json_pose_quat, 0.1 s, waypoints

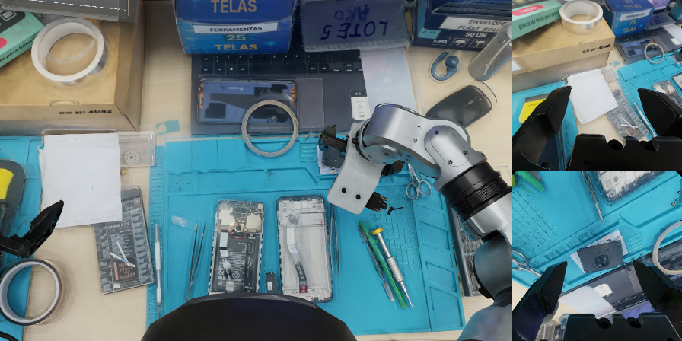R 314 -134 47, 12 6 -99, 42 90 11, 82. L 223 278 177, 77 -31 -57, -35 -94 4, 82. Camera 118 8 687, 26 0 -97, 1 -100 0
{"right": {"position": [0.314, -0.134, 0.047], "rotation": [0.053, 0.219, 0.973, 0.044], "gripper": 0.082}, "left": {"position": [0.223, 0.278, 0.177], "rotation": [0.099, 0.872, -0.148, 0.455], "gripper": 0.082}}

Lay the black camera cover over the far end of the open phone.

{"right": {"position": [0.319, -0.131, 0.047], "rotation": [0.079, 0.098, 0.992, -0.013]}}
